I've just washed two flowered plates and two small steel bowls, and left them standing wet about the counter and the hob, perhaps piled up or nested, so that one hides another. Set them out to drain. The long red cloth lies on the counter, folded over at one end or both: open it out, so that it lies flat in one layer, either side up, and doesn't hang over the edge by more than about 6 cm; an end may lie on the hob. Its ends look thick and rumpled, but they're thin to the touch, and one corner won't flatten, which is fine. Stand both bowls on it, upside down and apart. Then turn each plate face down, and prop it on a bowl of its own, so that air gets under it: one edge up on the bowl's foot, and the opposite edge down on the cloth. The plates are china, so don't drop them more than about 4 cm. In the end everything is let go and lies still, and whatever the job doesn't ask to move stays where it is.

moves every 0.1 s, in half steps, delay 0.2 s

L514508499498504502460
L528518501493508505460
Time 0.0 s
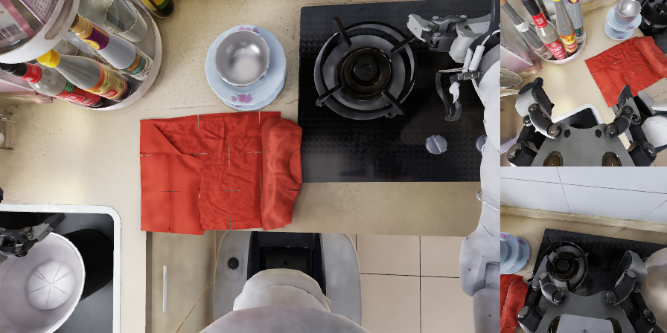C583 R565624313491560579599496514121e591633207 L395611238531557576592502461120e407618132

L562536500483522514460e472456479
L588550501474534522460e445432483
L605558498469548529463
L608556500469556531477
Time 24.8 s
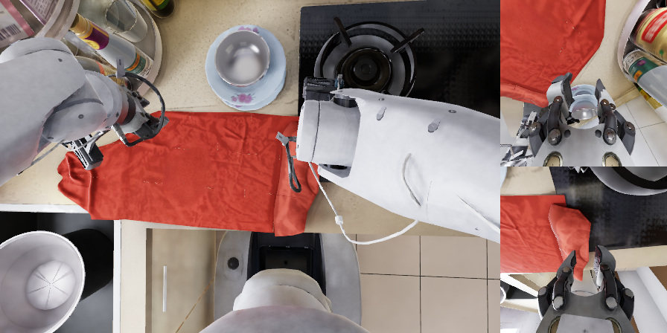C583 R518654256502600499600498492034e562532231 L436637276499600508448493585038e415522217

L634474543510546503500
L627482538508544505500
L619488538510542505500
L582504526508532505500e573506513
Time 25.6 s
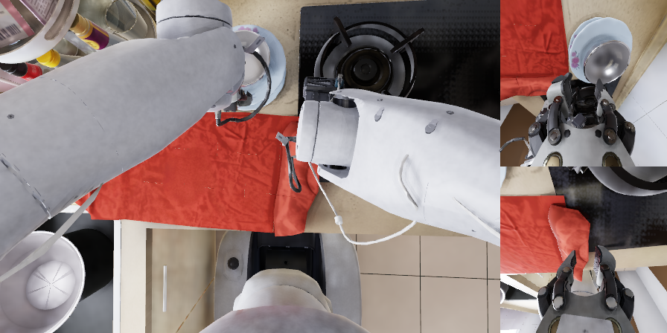C583 R518654256502600499600498493034e562532231 L477633290500598518498482598038e444523226

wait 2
L499518506
L499538510
L499554512
L499560512500498500500e542528518
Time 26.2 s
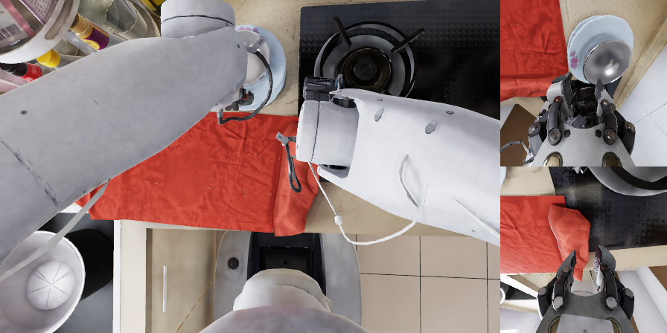C583 R518654256502600499600498493034e562532231 L478635291501598518499482598038e445524228

L499552510e549522513
L495542510
L497522508502500502461
L500508502500500500461e512504501
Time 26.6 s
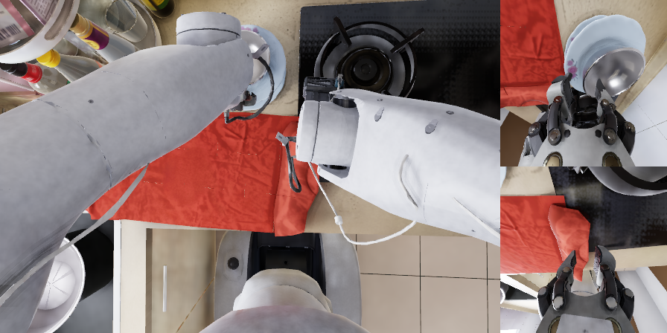C583 R518654256502600499600498493034e562532231 L478646293501598518498482598038e451529231

L502500500500500500474
L500498502502500500494
hold
hold
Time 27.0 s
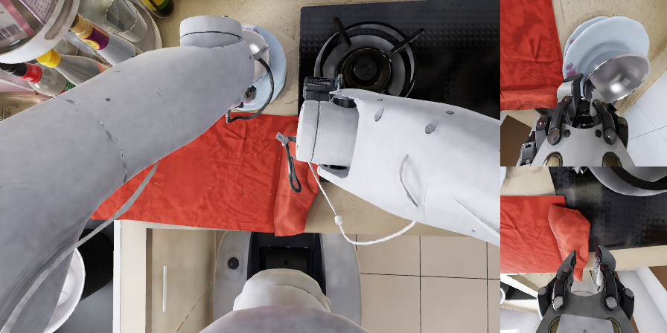C583 R518654256502600499600498493034e562532231 L478648293500598518498482598004e453531232

hold
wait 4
R493492507499502506540 L500486500
R487482513499506514540 L500472500
R477464528497518534540 L500450500498498496497
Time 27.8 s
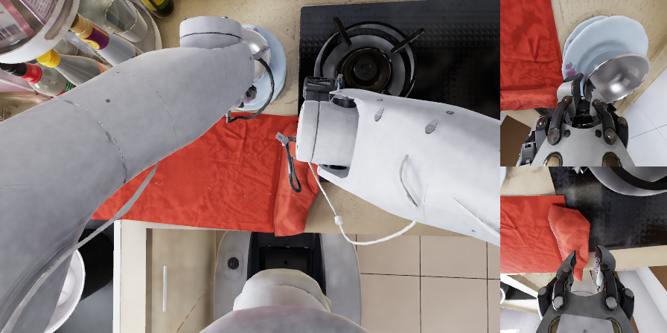C583 R518654256502600499600498492040e563532231 L478648294501598518498482598004e453530231

R470450537493528550540 L500438498497496490497e499462470
R476442544488536561540 L502444496498482464497e461462472
R475438546483540567531e631544497 L503456490493472443497
R477436546477542566515e625560496 L498468478488466433497
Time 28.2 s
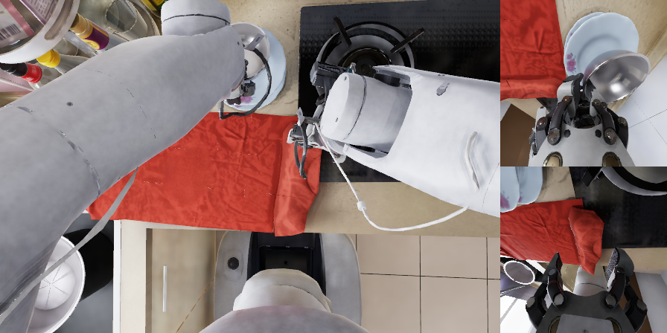C583 R512646261475597496595524479097e575533230 L479638293508598517494483598004e449525228

R473434546475542568505 L505472474485464428497
R473434548477538568500 L505476468483464426497
R473436546479534566500 L503478468481466426497
R468448541482528563500 L502480462477466425497
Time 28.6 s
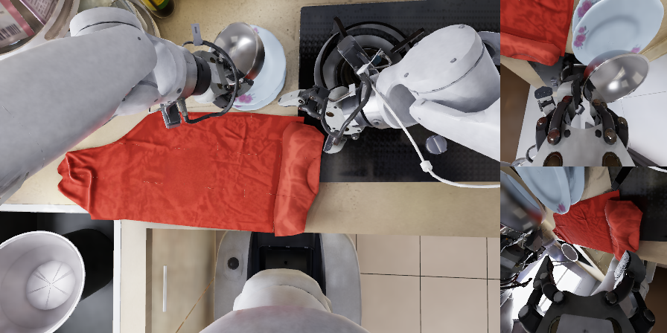C583 R505632270432573496565558450119e596543229 L480632289550585517467500594004e428524225

R462460535486522559500e537586510 L504476462475466425496
R466486521490514539500e519570512 L504476460473470427497
R473502511494508524500 L502474460473470427497
R483504504497504510500 L502474462475474431496
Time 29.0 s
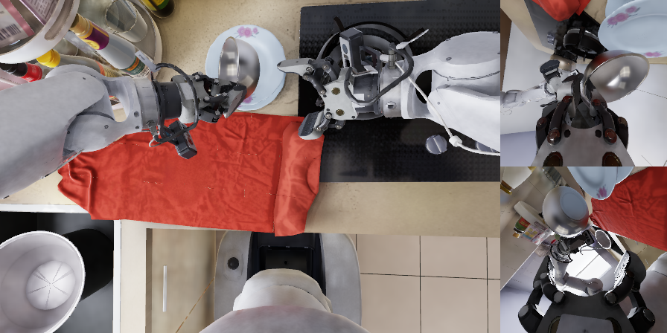C583 R498620277408538504527571435119e605556230 L481627282583551522456535582004e406534222

R494504501 L502472460476480437496
L503478470482488458496
L502484478488492475497
L503488490495496487497e481520488
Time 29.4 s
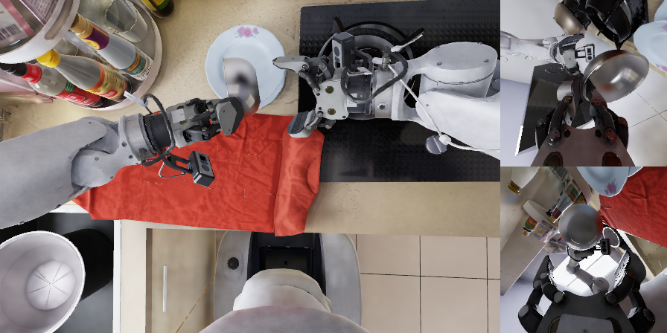C583 R495620278405531506520571433119e605561231 L482621274594515531467566567004e393547218

L501498494e489514493
hold
hold
hold
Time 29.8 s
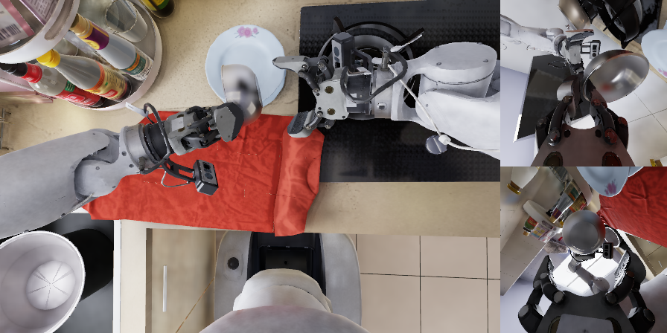C583 R495620278405532506520571433119e605561232 L482620272594509533471571564004e390550216

R486504501
R472508501
R452516501502498502500
R437520504
R440520500
